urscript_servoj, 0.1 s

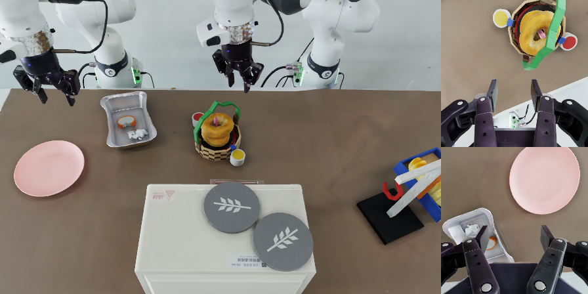R joints 11 -22 -11 -129 -6 108 9, 444 -417 250, 1 -1 -100, -9 -100 1, 66. L joints -23 -4 -27 -109 2 101 -14, 370 44 239, -3 12 -99, -55 -83 -8, 45. Camera 1059 -40 887, -59 4 -80, 2 100 3
servoj([0.1885, -0.3899, -0.1885, -2.2469, -0.1018, 1.8827, 0.1570]) # right
rq_move(63) # right
servoj([-0.4095, -0.0680, -0.4709, -1.9048, 0.0395, 1.7671, -0.2374]) # left
rq_move(123) # left

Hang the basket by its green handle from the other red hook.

rq_move(62) # right
servoj([-0.4858, 0.1829, -0.5285, -1.7202, 0.1864, 1.8013, -0.1343]) # left
